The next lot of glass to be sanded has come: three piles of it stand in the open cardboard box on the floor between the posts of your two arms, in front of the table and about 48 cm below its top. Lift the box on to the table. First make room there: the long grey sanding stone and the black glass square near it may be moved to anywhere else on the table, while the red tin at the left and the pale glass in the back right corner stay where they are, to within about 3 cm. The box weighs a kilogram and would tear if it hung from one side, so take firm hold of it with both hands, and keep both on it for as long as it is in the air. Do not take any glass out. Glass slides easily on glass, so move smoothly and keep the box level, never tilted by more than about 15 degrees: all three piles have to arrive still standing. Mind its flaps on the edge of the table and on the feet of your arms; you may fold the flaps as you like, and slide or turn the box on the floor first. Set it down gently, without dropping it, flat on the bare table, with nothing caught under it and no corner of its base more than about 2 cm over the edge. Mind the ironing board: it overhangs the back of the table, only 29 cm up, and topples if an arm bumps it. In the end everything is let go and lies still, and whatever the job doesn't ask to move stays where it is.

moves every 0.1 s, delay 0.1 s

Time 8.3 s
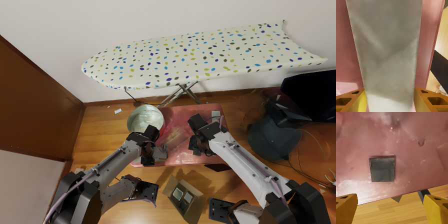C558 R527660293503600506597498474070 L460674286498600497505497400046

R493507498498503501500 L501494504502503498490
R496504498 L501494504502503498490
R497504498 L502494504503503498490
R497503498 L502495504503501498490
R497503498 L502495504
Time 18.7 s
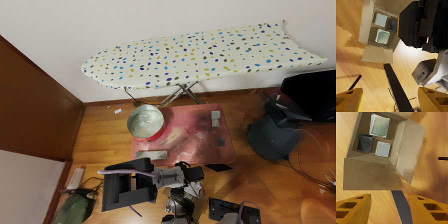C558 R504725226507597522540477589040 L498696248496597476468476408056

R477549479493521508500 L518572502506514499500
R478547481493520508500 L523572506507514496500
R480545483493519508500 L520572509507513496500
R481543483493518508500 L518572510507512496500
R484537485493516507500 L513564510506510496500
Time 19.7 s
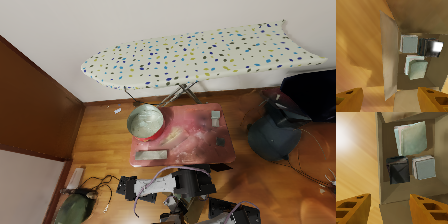C558 R491757219495599512574496567040 L517743250506599485445491417056

R495502493497501501500 L489508503503502502500
R496501493 L489508503503502502500
R498501494 L489508503502502502500
R497501494 L489508503502502502500
R498501494 L489506502502501502500
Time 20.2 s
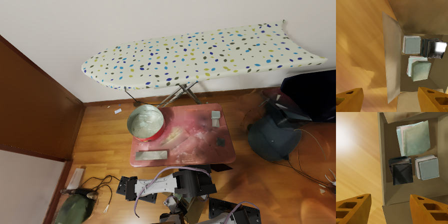C558 R490758218495599511575497566040 L518744250507599486444492418056

R498501496 L492504502
R500501497 L493502501
L492502500
L493501500
L496500500
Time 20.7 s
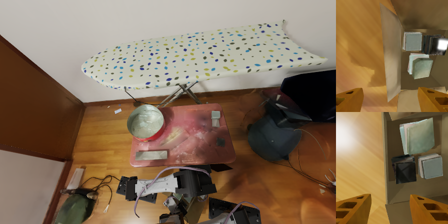C558 R490758217494599509575498566040 L516746251506599488443493418056

hold
hold
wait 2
R499503499 L501503499
R497507497 L501507499
R496517495 L501519498
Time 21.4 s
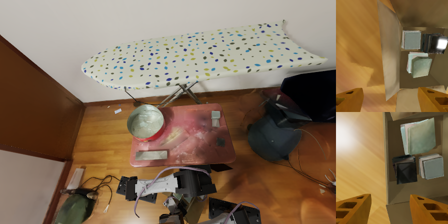C558 R489759217494599509575499567040 L515746251505599487443493418056

R496525494 L502529497
R499534496 L505536495
R501538498501500499500 L505539493500498499500
R503537500 L503537489
R503534501 L501534487
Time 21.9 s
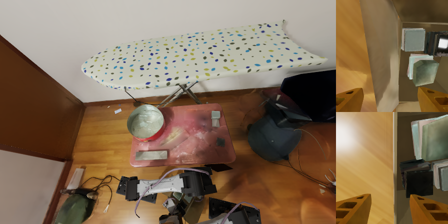C558 R487772215493599509574499567040 L512760249504599487443492418056

R501524502 L502523488
R501516502 L504515491
R500507502 L507507495
R500503502 L509503497
R500500502 L509501498
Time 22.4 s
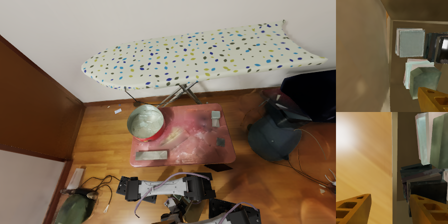C558 R488781214493599509574499567040 L510768246504599487444491418056

R501500502 L509501498
R501500502500500499460 L509501498500499498460
R501500502500500499460 L509501498500499498460
R501500502500500500484 L506501498500500499466
L503501499500500500483
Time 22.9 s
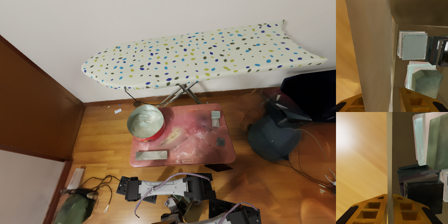C558 R489781215494599510574498567003 L512768246505599488444492417010

hold
L502500501
L502500501
L502500501
L502500501
L502500501
L502500501
L502500501
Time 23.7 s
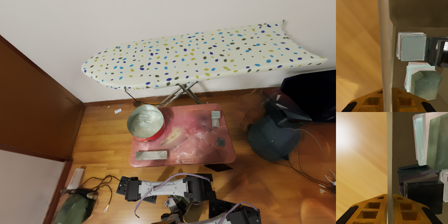C558 R489781215494599510574498568003 L512768245505599487443492418002

L502500501
L502500501
L502500501
L502500501
L502500501
L502500501
L502500500
L502500501
L502500501
R499497500 L502497500
R499493500 L502494500
R498484498500499500498 L501484500500498499499
R496475496 L499475499500497500499
R494461493501496500498 L496461497500495499499
R489450490501494501498 L494450495500493499499
R485440484501491502498 L485442492500489501499
R484434481500488503498 L480437491500486501499
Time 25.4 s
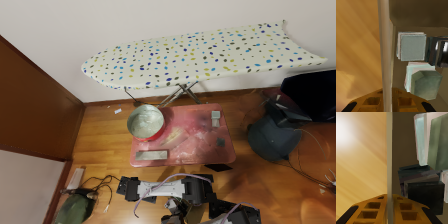C558 R490771213495600508570498571003 L511758244507599487447493416002

R487431479501485502498 L479433489500483501499
R489431478501483502498 L479432489500481500499
R491432477501482502498 L479433488500479499499
R490432477501481502498 L478434487500478499499
R489432477500480503498 L475434487499478500499
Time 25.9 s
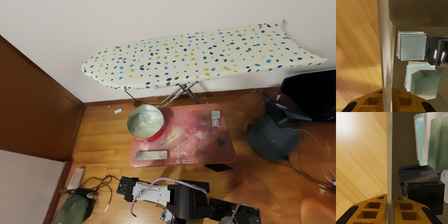C558 R488747205494600507555497583003 L503733239509599490464494407002

R489431477499480504498 L474435486499477501499
R492432479499480504498 L477436487498477500499
R497434480499480503498 L480437486498477498499
R501436483499480502498 L483438487498478497499
R502436484498481502498 L484440487497478497499
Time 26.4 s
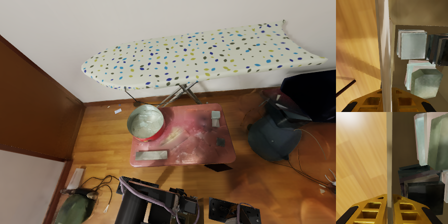C558 R488721197492599507533496594003 L494707234509599495488496401002

R505435488498482502498 L489440489496479497499
R508435490498483502498 L493440491496480496499
R513434494497484502498 L500438493496482496499
R517433497497485502498 L505437496497483496499
R519433502498487502498 L510437500497484496499
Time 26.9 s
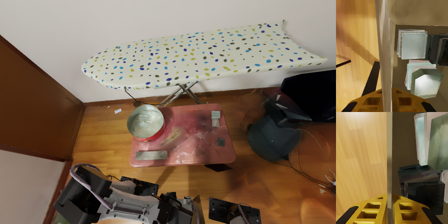C558 R491696194491600504511497599003 L488682231510600498510497401002

R520434506498489502498 L513437504497486496499
R520436513498490503498 L515439510496488496499
R519437518498492504498 L516440515496490496499
R516440523498493504498 L516442522496492497499
R513441529497495505498 L516444528496495497499
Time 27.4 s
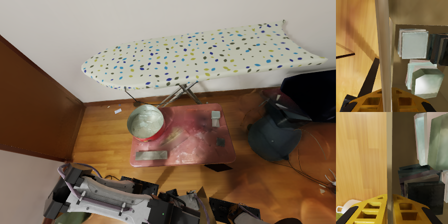C558 R502671199493600503495496600003 L493658236511599500526497404002

R510444534497498505498 L516448534496497497499
R510447538497499504498 L517451538496498497499
R508452543497500504498 L517456544497500497499
R507456547497500505498 L517460548497501497499
R506464552498500505498 L516466553497501496499
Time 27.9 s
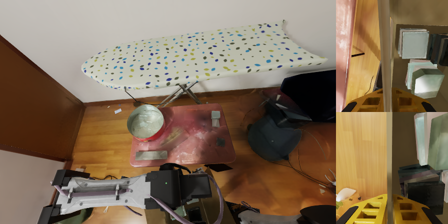C558 R510652216493600502492498600003 L500639252510600500530497405002

R506469555499500504498 L515470555497501496499
R505476557500500504498 L514476558497501495499
R505480559500499504498 L513481559497501495499
R505486560500499503498 L512487560497501495499
R504490561501499503498 L511490561498501495499
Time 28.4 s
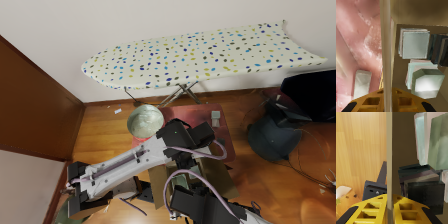C558 R514644240492600499497501600003 L506632277508600497526495404002

R504495562501499503498 L510494562499501495499
R503498562501499503498 L509496563500500495499
R503502560502499503498 L508500561500500495499
R504505558502499503498 L508503559500500495499
R503510549502498502498 L507508549500500495499
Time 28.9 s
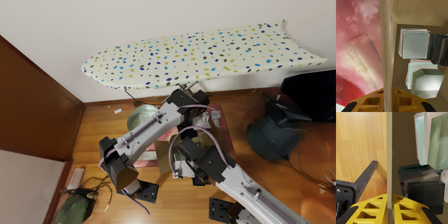C558 R516647266492600498502502600003 L510636303508600495522494403002

R502513542502498502498 L506511542500499495499
R501514529502498502498 L504511529500499494499
R501513521 L505510521501499494499
R500511513502499501498 L504508513501499494499
R500513507 L503510507501499494499
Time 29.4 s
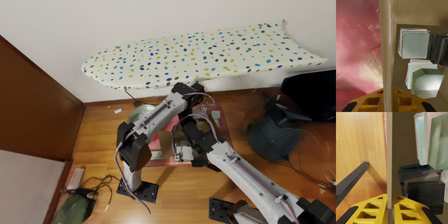C558 R518656280491600498502502600003 L511645318507600495521493403002

R499511502 L502509502499499494499
R498507499500498503498 L501507499498498495499
R497505498 L500506499498498496499
R497504498 L499505499498498496499
R497503498 L499504498498498496499
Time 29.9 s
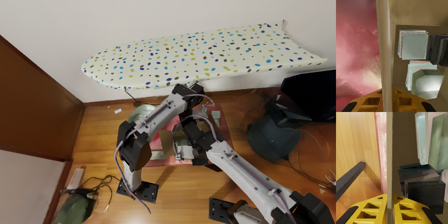C558 R519660282492600499502501600003 L512647319509600497520495402002

R497503498 L498504498497498497499
R496503497 L498504498497498497499
R496503497 L499504499497498497499
R496503498 L499504498497498497499
R497503498 L499504498497498498499
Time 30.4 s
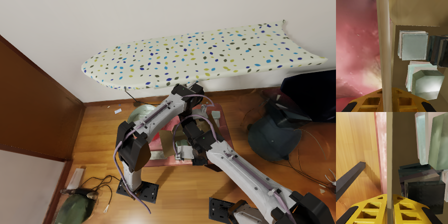C558 R519660282492600499502501600003 L512647319510599497520495402002

R497503498 L498504498497498498499
R496503497 L498504498497498498499
R496502497 L499504498497499498499
R496502498 L498504498497499499499
R497503498 L498504498497499499499
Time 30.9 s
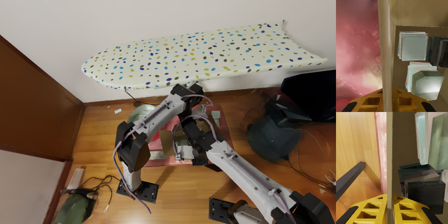C558 R519660282492600499501501600003 L512647319512599497520495402002

R497503498 L499504498
R496502497 L499504498
R496502497 L498504498
R497502498 L499504498
R497503498 L499504498
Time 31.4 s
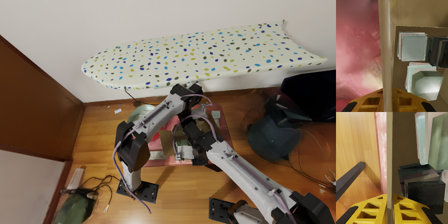C558 R519660282491600500501501600003 L512647319512599496521494402002

R497502498 L498504498
R496503497499499502528 L499504498498499500539
R496503497499499502528 L499504498498499500539
R499502496499499501518 L498502498499500501523
R503501497 L499500498
R503500499 L498500499
